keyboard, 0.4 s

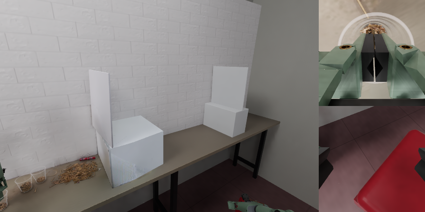R 430 753 647, 0 66 75, 100 -2 1, 75. L -684 553 502, 0 100 0, 100 0 1, 1. Base. Camera 609, 0 29 96, 100 0 0

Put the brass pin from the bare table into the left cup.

L> f8 s1 x1
